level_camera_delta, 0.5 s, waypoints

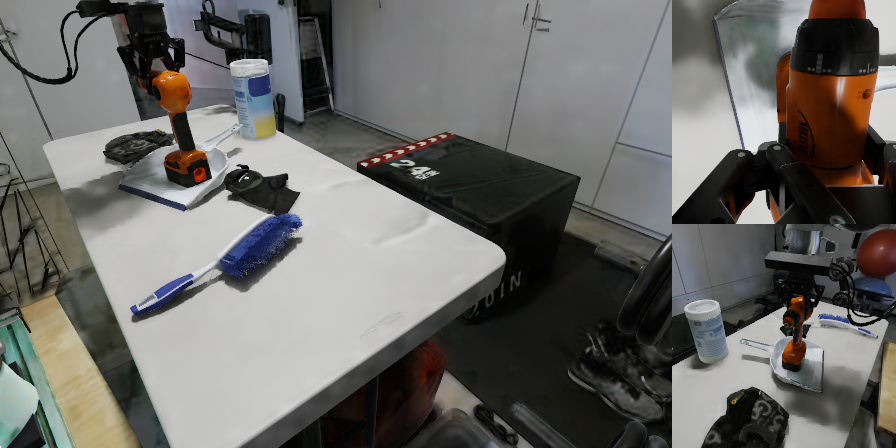R -385 231 902, 0 100 -1, 62 0 79, 52. Camera 450, -1 55 83, 100 2 0

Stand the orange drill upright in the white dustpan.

R494503497500501500529
